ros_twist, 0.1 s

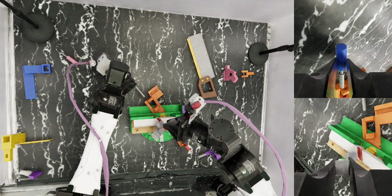R 338 3 173, 34 64 -69, 47 -75 -47, 18. L 485 127 34, 40 -24 -88, 59 -67 45, 16. Camera 458 179 723, -6 -18 -98, 2 -98 18

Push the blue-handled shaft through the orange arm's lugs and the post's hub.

right_twist: {linear: {x: 0.072, y: 0.006, z: 0.008}, angular: {x: -0.23, y: -0.57, z: 0.04}}
right_gripper: {position: 0.000}
left_twist: {linear: {x: 0.009, y: 0.007, z: 0.006}, angular: {x: 0.00, y: 0.00, z: 0.00}}
left_gripper: {position: 0.000}
